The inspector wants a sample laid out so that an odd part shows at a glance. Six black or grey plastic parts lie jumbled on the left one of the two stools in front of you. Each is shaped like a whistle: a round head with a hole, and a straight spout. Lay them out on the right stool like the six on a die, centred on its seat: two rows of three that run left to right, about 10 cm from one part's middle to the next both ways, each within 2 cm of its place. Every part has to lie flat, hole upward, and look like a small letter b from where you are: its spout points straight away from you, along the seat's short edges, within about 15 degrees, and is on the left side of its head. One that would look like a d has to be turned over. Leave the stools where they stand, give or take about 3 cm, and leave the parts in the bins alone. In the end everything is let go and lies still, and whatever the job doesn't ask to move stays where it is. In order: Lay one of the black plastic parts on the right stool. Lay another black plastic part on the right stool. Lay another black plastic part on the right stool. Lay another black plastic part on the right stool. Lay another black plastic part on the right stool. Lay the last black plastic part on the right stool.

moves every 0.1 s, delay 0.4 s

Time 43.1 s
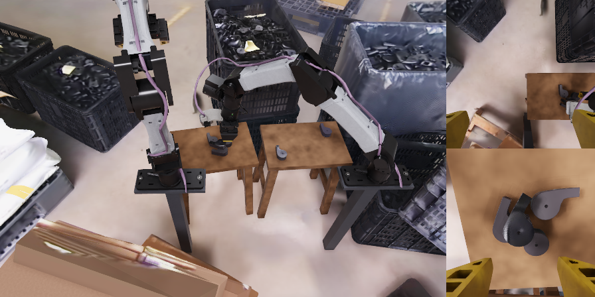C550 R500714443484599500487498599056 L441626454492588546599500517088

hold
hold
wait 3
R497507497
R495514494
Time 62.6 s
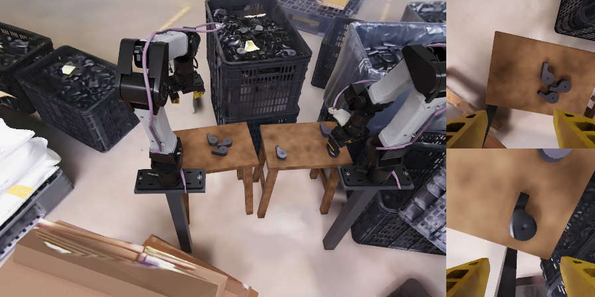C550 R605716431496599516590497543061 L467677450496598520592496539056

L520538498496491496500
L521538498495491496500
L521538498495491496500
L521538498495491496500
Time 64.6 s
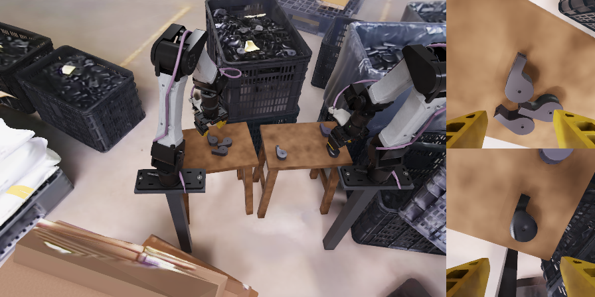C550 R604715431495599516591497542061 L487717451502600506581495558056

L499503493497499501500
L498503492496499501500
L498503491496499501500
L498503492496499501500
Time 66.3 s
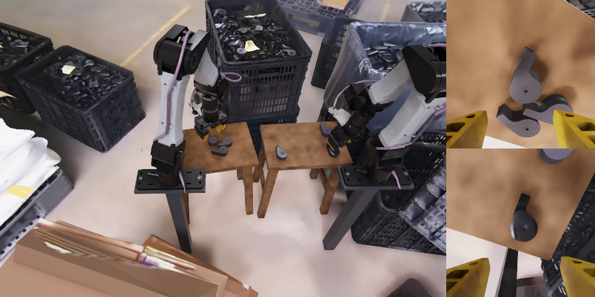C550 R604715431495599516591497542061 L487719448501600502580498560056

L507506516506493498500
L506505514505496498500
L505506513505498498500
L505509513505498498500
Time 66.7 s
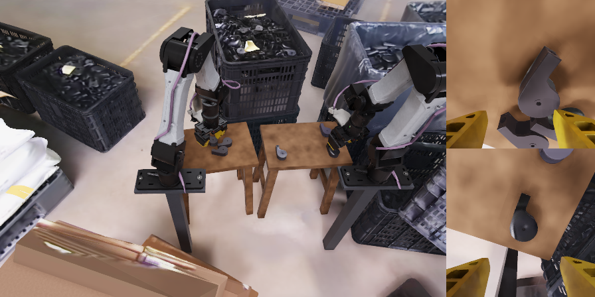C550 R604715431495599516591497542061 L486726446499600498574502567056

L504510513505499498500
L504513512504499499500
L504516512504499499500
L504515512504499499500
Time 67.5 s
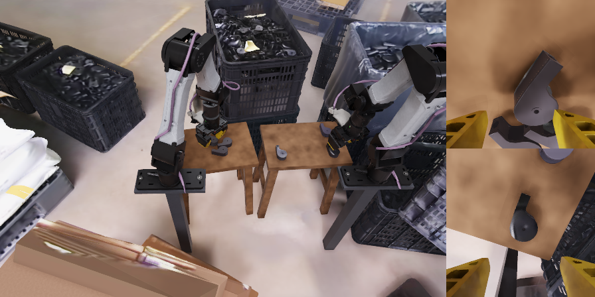C550 R604715431495599516591497542061 L487727447500600498571502571056

L496504502
L498499506
L500498506
L500498504
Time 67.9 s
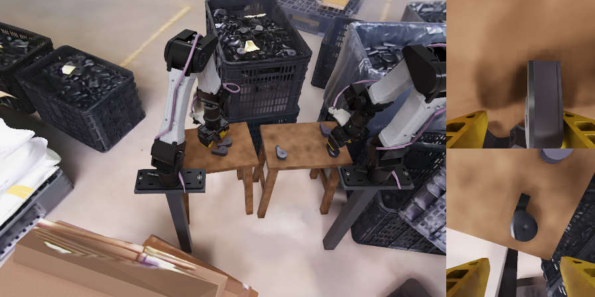C550 R604715431495599516591497542061 L489731449502600501570498571056

L501498503
L501498502
L501498502
L501498502
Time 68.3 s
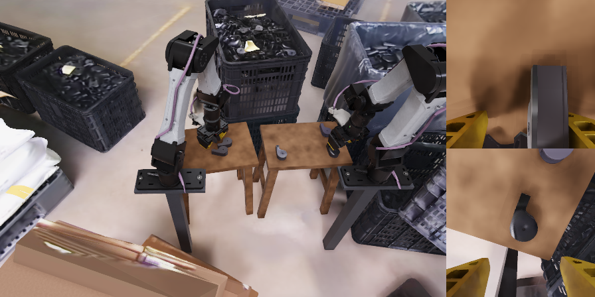C550 R604715431495599516591497542061 L488732449500600502570499571056

L501498501
L501498501
L501498501
L501498501
L501498501
L501498501
L501498501
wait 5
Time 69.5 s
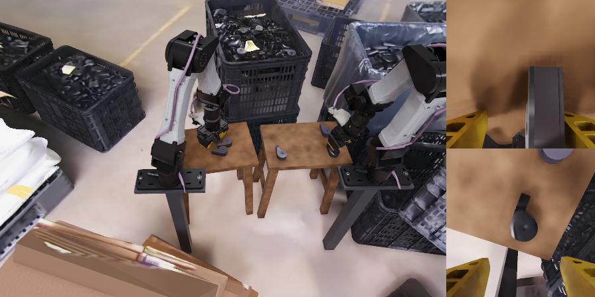C550 R604715431495599516591497542061 L488732449500600502570498571056

L499499505498502499500
L498497509497503498500
L499496511496504497500
L499498507496503498500
L498500501495504498500
L498502498494504499500
L497502500494504498500
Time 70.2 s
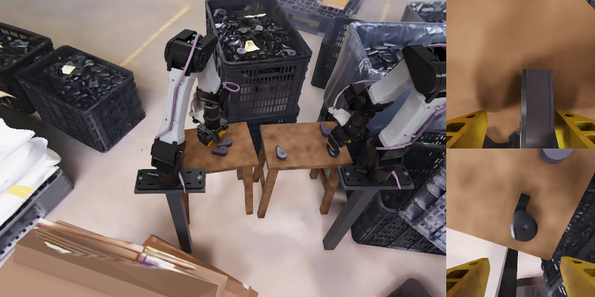C550 R604715431495599516590497542061 L488730452502600503571497571056

L498502503494504498500
L497503502494504498500
L498506497494504499500
L498508493494503500500
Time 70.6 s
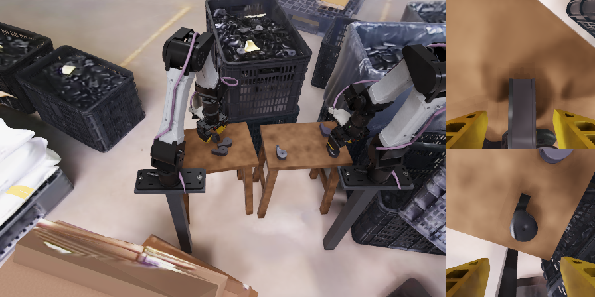C550 R604715431495599516590497542061 L488729455504600502572496570056

L498509491494502501500
L498509492495502501500
L499509494495502500500
L499509494496502500500
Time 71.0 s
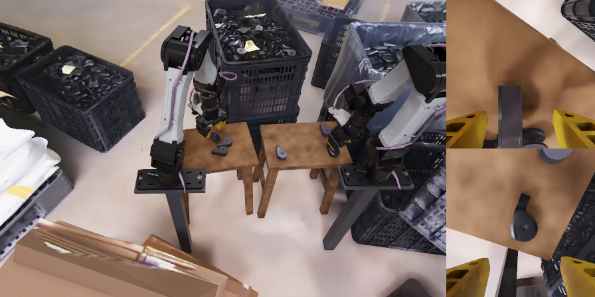C550 R604715431495599516590497542061 L488727458506600501573495568056

L499507495496501500500
L499504496
hold
hold
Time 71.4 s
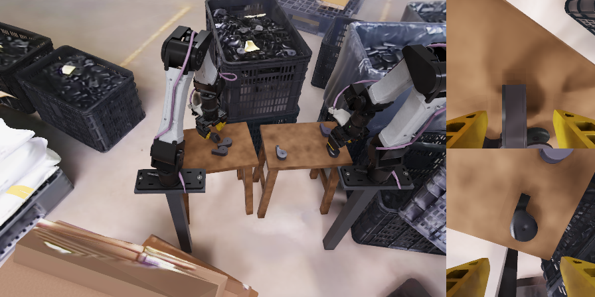C550 R604715431495599516590497542061 L487728457505600498574497568056

hold
hold
L500500501500500500460
L500500500500500500460
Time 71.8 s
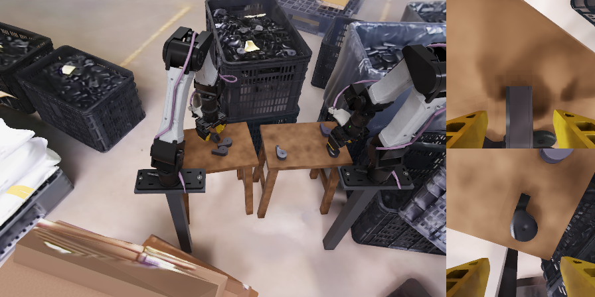C550 R604715431495599516590497542061 L487729456505600496574499567056

L500500500500500500473
L500500500500500500491
L500500500500500500491
L500500500500500500492
L500488500
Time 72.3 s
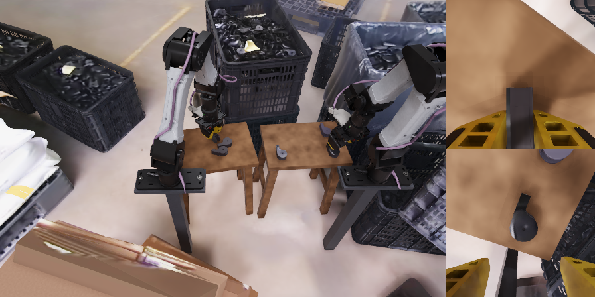C550 R604715431495599516590497542061 L487729456505600496574499567020

L500477500
L500458500
L501441504
L502449506504500499490
L501468503
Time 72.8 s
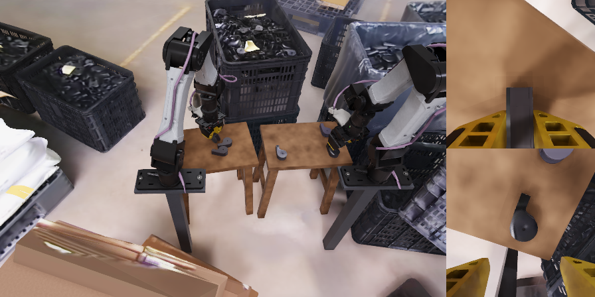C550 R604715431495599516590497542061 L487729455505600494574500567020

L499488497
L498495495
L499495498
L500496499
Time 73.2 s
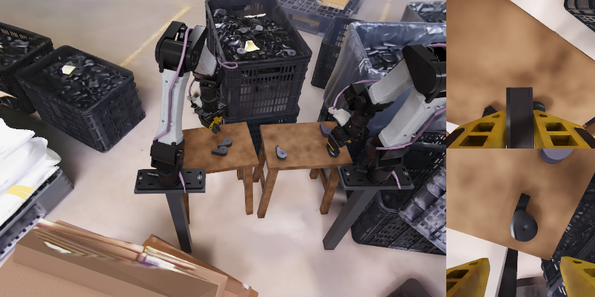C550 R604715431495599516590497542061 L487716457506600497574498567020

L500496500
L501496501
L501496501
L501497500
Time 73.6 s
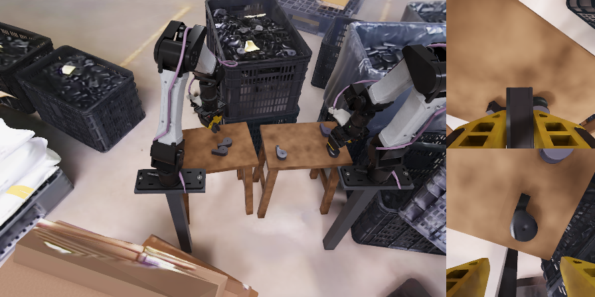C550 R604715431495599516590497542061 L487715456505600495574500567020

L500498500
hold
hold
hold
R499487501501497501523 L503488499501502498490
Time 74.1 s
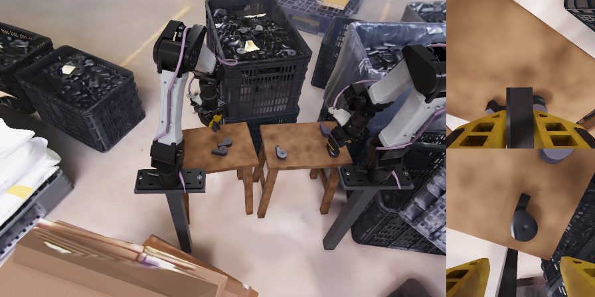C550 R604715431495599516590497542061 L487714456505600496574498567020

R497475501502495503523 L505474499502503495490
R490469505504489507512 L519471499505507489490
R482470509505484511500 L531475499507510485490
R474478508504480513500 L540488497507512482490
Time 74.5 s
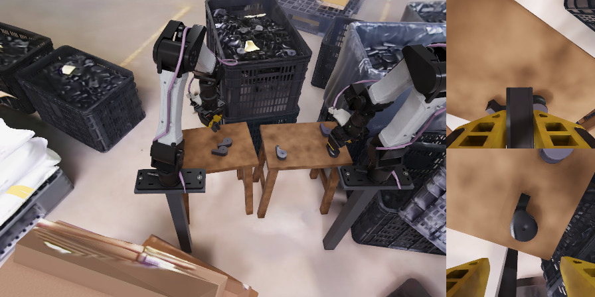C550 R604715431495599516590497543067 L487713456505600496574499567020

R469482508504478514500 L547497498508514481490
R465483512505477515500 L552499503511514479490
R463482516507477516500 L554496507513513477490
R462482517508476516500 L555493511514513476490
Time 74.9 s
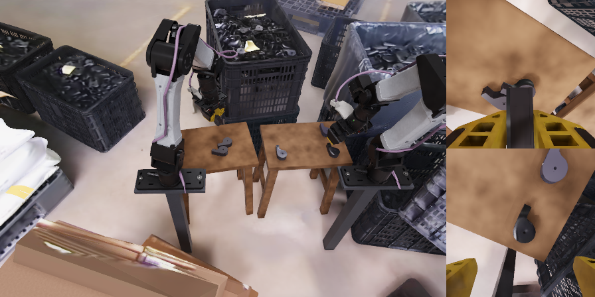C550 R602707434488597522586499551084 L491705456515599501577488563020

R460483517508476516500 L556491512515513475490
R460482519509476517500 L557490512515513475490
R459481520510476517500 L558491511515513475490
R459480520510476518500 L558491510515514475490
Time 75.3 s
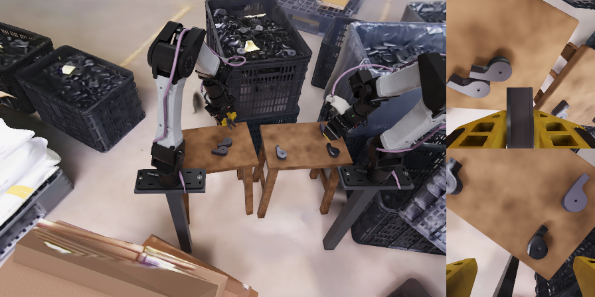C550 R595703437472594522574507567084 L504706452532595503581472552019

R459480519510476518500 L557493509515514475490
R459480519510476518500 L556496507514514476490
R459480518510476518500 L556496506513514476490
R468484512508482514500 L543495507511510481490
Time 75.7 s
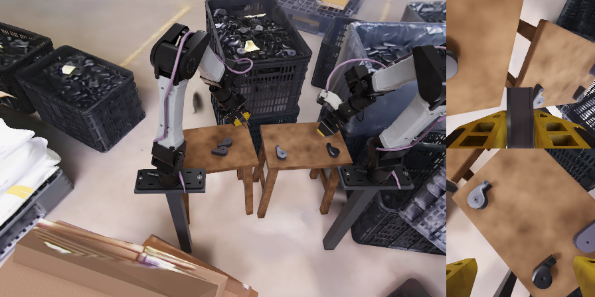C550 R586700441456588519557511581084 L518705453551586507578450538019

R470485510508483514500 L540493507511509481490
R472487508507484513500 L537492508510508482490
R471489509506484513500 L537494505509509482490
R477490508505488511500 L529496504507507486490
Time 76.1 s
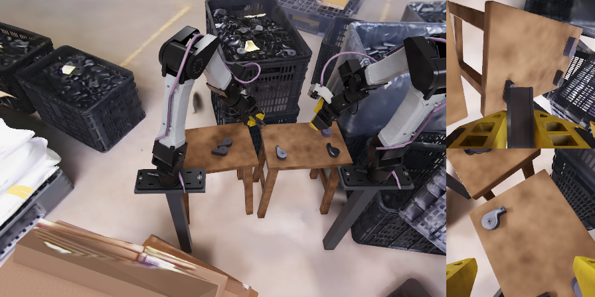C550 R576697447441580515538511592084 L532705452567574507571433523019

R479493505504491509500 L527493505507506487490
R481495503503492508500 L526491507507505487490
R481497503503493507500 L526492506507505488490
R482498504502494507500 L525493506506505489490
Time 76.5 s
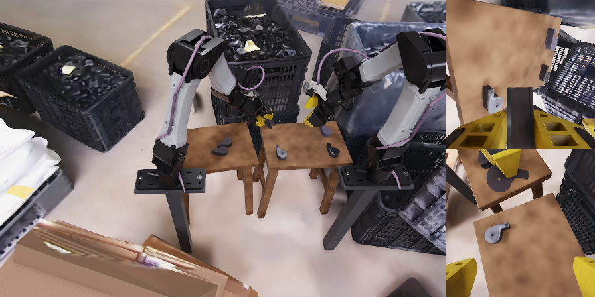C550 R570696449433573510525509597084 L541705453576564506563424514019

R483497505502494507500 L524492507506505489490
R484497505502495506500 L523491508507504489490
R484496505502495506500 L522492507506504489490
R485496503502495506500 L522493506506504490490
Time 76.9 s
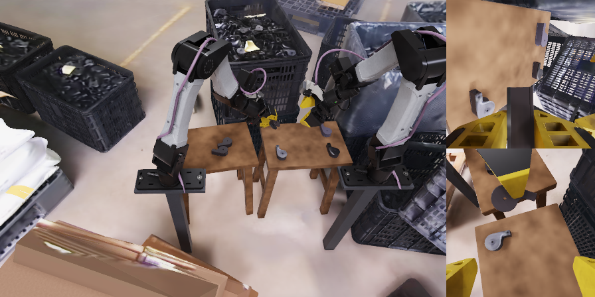C550 R567696450430571508519508598084 L545705452581559505558419509019

R487496503502496506500 L519493506505504491490
R489496503501496505500 L516493506505503492490
R491495502501497504500 L513493506504502493490
R491496501500497504500 L512494505504502494490
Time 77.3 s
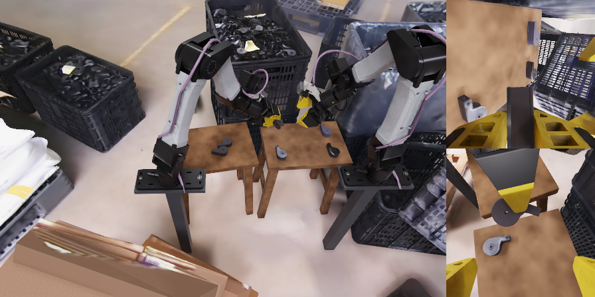C550 R564697450428569507516507599084 L548704452584554504554416506020

R492495501500497504500 L511496505504502495490
R492495501500497504500 L511496505504502495490
R493496501500498503500 L509496504503502495490
R495497500 L507495504503501496490
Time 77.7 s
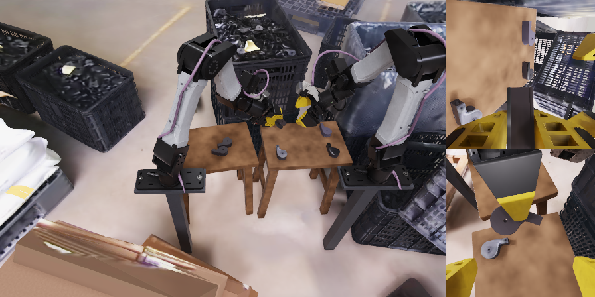C550 R564697451427568507515506599084 L550704453585552504552415504020

R498499499 L504495503502501497490
L502497502
hold
hold
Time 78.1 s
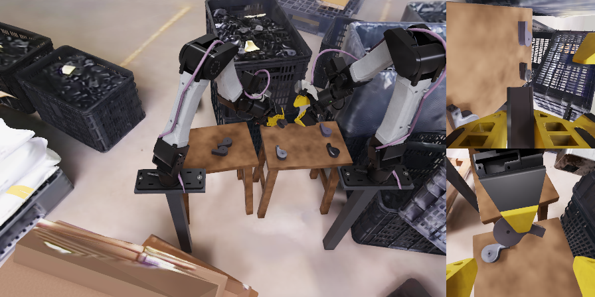C550 R562696451425566506512506599084 L552704453587550504550413502019

L499502500
hold
hold
hold
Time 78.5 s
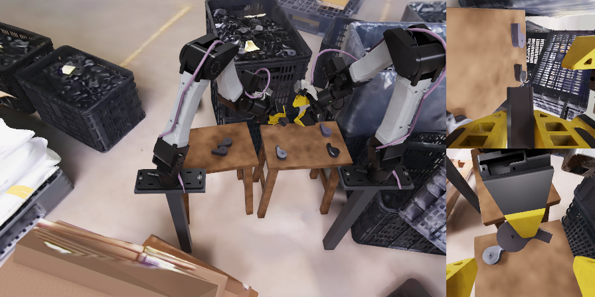C550 R561696451425566505512506599084 L553702454588547504547412500019

R493506501
R487511502
R484513501500500500500
R486512502
R489509504
R491509504
R493509503501501498500
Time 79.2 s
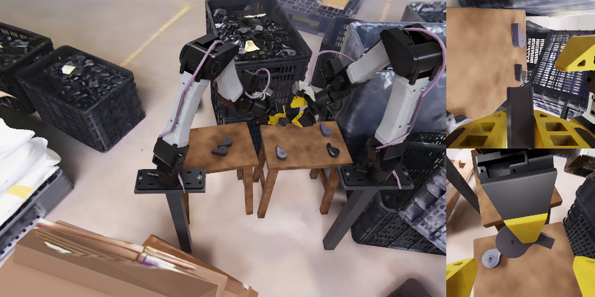C550 R559698451424565504511507599084 L553702454588547504547412500020

R495508503
R495508503
R494507504502501498500
R494507505502502498500
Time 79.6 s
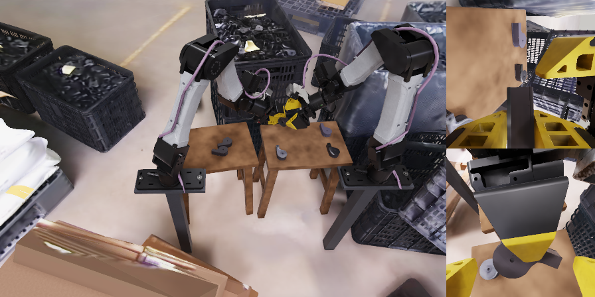C550 R554700451423564503510507599084 L553702454588548504548412500020

R496506505502502498500
R499504505502502498500
R500502505502502498500
R501502504502502498500
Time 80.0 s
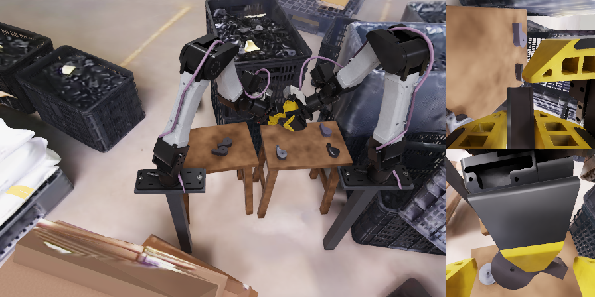C550 R552702451423564502509508599084 L553703454588548503548412500020

R501503503501502498500
R502503503501501498500
R502503502
R501502501
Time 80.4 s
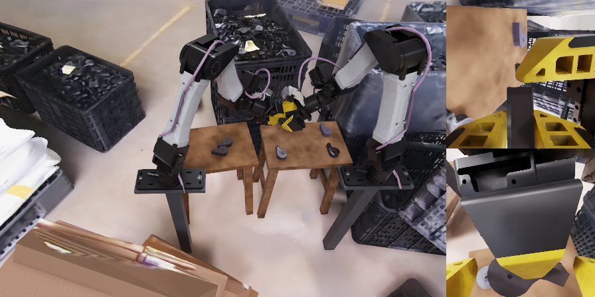C550 R551702451423564503509507599084 L553703454588548503548412500020

hold
hold
hold
hold
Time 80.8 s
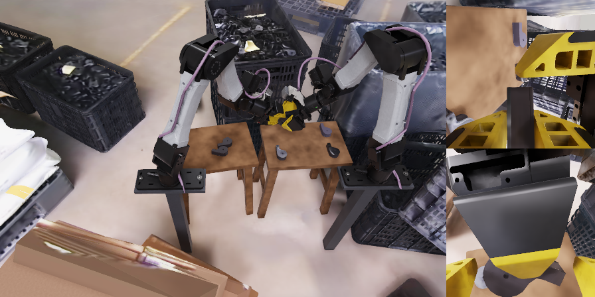C550 R552703452424564504510506599084 L553703454588548503548412500020

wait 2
R500501498500500500472
R500501499500500500472
R500501499500500500485
R501500500500500500494
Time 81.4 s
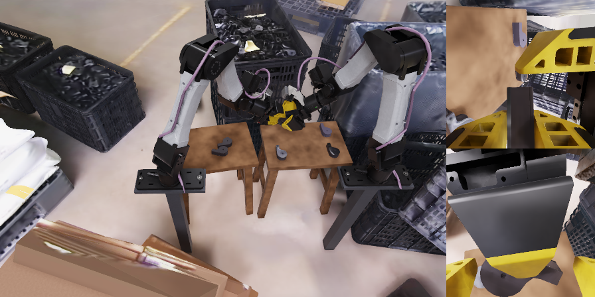C550 R552703452424565505511506599084 L553703454588548503548412500020

R501500500500500500494
R501500500500500500494
R501500500500500500504 L500500499500500500527
R501500500 L500500499500500500527
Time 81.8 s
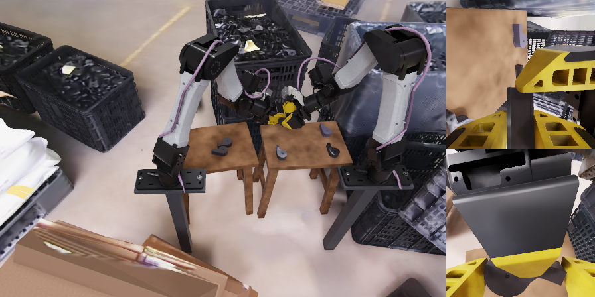C550 R552703452424565504511506599063 L553703454588548504548412500019

L500500499500500500518
hold
hold
hold
R507495499 L492496499
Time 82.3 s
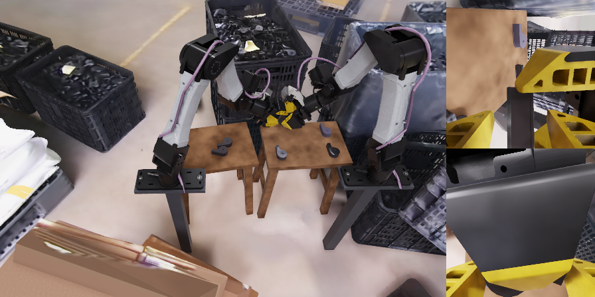C550 R552703452424565504511506599063 L553703454588548504548412500045

R514489499 L484491499
R522491501502495494500 L474487497502502503500
R526492505504489490500 L467481498504505506500
R526498509506483486500 L464483498508508511500
R527506508506481484500 L462493494510512516500
R528518502504479481500 L462504489510514520500
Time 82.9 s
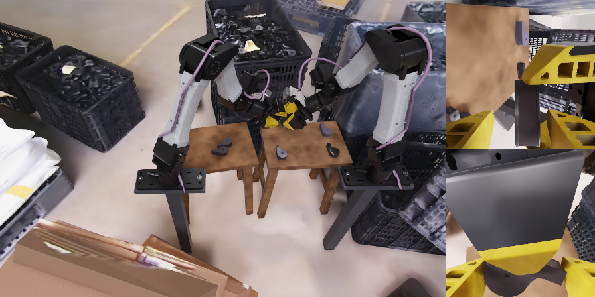C550 R554703451425566503510507599063 L551703453587549503549413501045

R530526496501479479500 L462509490511515521500
R530526497501479479500 L461511492512515522511
R530523501503479480500 L461511493513515522511
R529524502503480480500 L461510494514515522506
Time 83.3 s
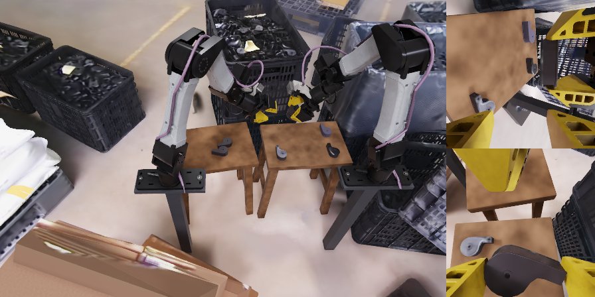C550 R561702458433574500498497600063 L541699454582557501556418491045

R529525502503480480500 L461509495514515522500
R524529500502482482500 L461508497515515522500
R519532498502485484500 L460508497515515522500
R513523496500490489500 L459508497514515522500
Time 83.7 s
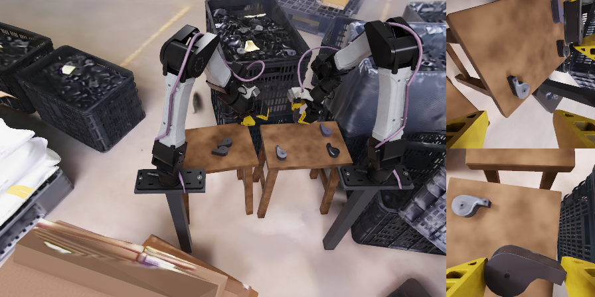C550 R568709461449586492477495597062 L531704451569572496569432474055

R509513496500494493500 L458509496514515523500
R503503499500496496500 L456511493513514523500
R501500500500498498500 L455512492513514524500
L458511494512513523500
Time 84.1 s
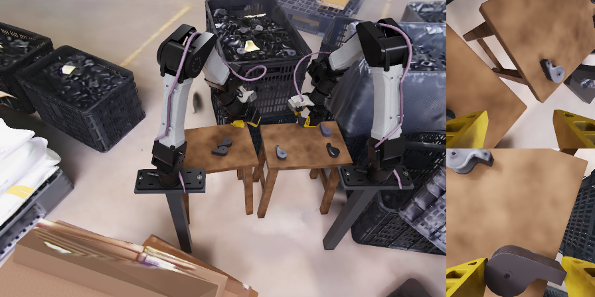C550 R575718462465593488461497592062 L521708450554584498575451455055

R500500497 L464509496511512520500
R500500497 L469507498510510517500
R500500497 L478502499507507512500
R501500497 L485502502507505509500
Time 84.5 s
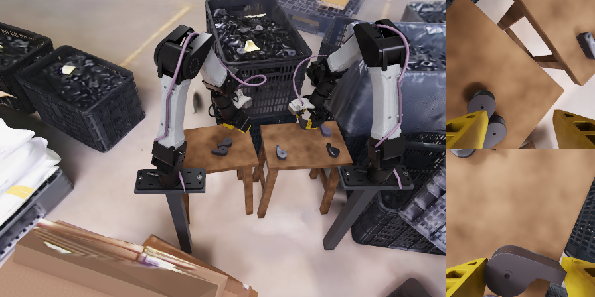C550 R576720463469594488458498591063 L511712449536593502575472440056

R501501497 L490502504506504507500
R501501497 L492505502505503506500
L492507500504503506500
L492509499503502506500
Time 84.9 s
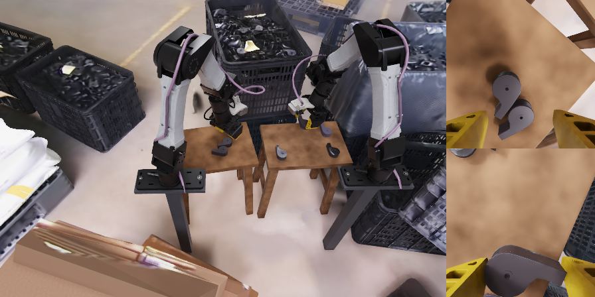C550 R576719463469594488458498591063 L503716448523597506572487432056

L491512497502502506500
L491512497501502506500
L491508496501501505500
L493505497500501504500
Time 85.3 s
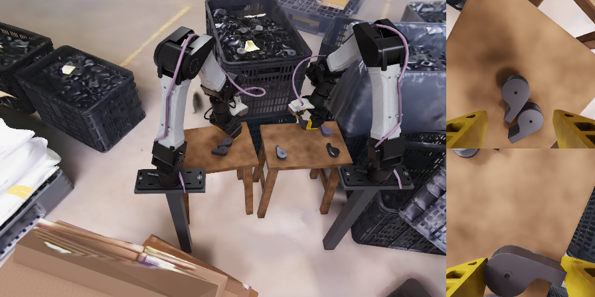C550 R576720462470594487458499591063 L502716449520597511570494429056

L493503496500500503500
L494502496500500503500
L494502496499500503500
L493502495499500503500
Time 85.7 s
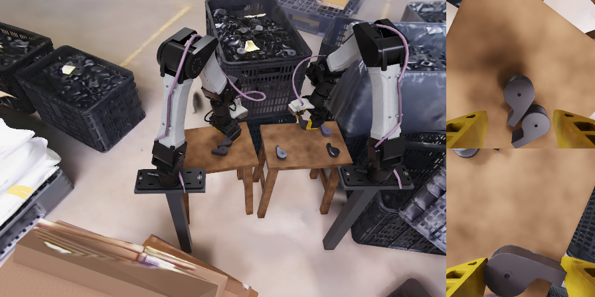C550 R576720462470594487458499591063 L502719449517598512569497427056

L494502495499500503500
L495502495
L497501497
hold
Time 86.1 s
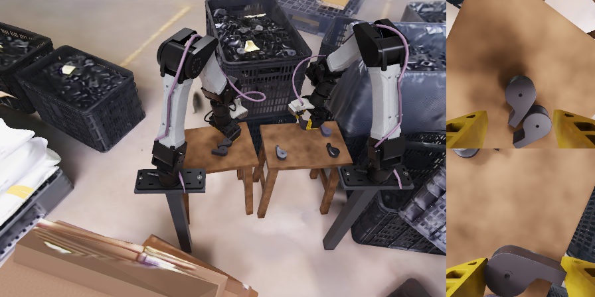C550 R576720462470594487458499591063 L501719450517598513568498427056

hold
hold
hold
hold
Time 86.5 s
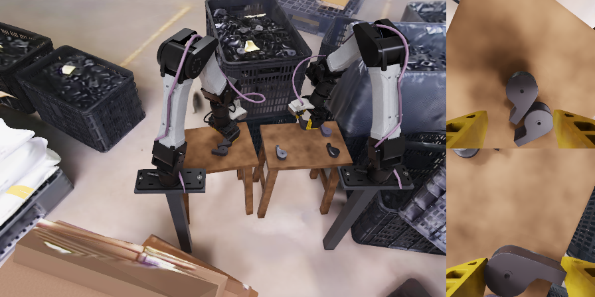C550 R576720462470594487458499591063 L500719449515598512568499427056

hold
hold
R499509501 L502509502
R499516501 L503516502
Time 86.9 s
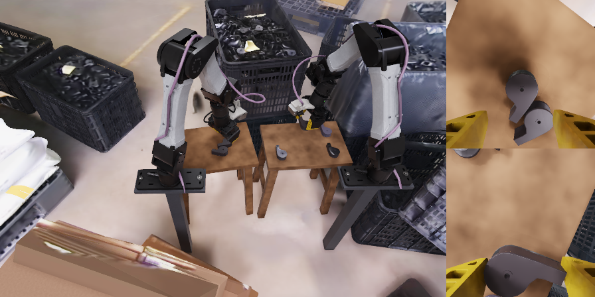C550 R576720462470594487458499591063 L500720449515598512568499427056

R499520501 L504520502
R499520500 L505518505
R498516503 L506514508503500498500
R498513504 L506511509503499498500
R498511504 L507510509503499498500
R498509504 L506508508503499498500
R498510503 L506507509503499498500
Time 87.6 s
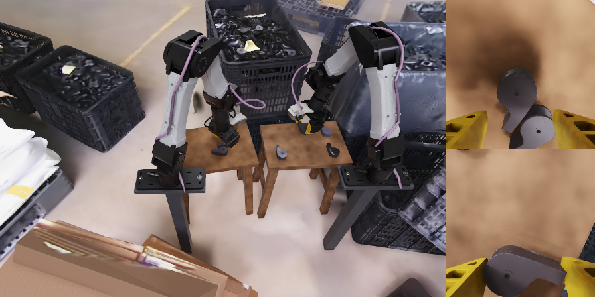C550 R577725461470594485458501591063 L500726447513599509568498427056

R498510502 L506507509503499498500
R498510502 L506508509502499498500
R498507502 L506506508
R498504502 L506502509502499498500
